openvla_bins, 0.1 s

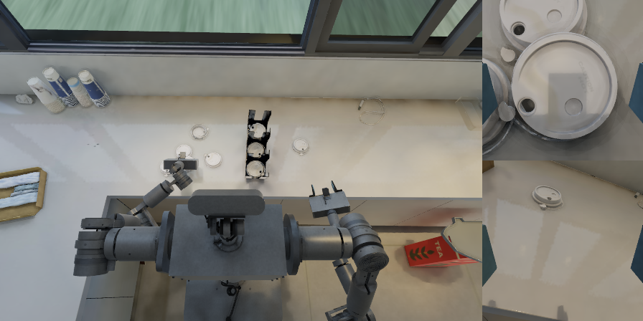R 377 121 1185, 0 -64 77, 96 -22 -18, 82. L -291 6 1333, -6 -10 99, 100 1 7, 82. Camera 1248, 1 -46 -89

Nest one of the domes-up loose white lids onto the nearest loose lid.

128 128 128 128 128 128 255 125 128 134 128 128 128 255
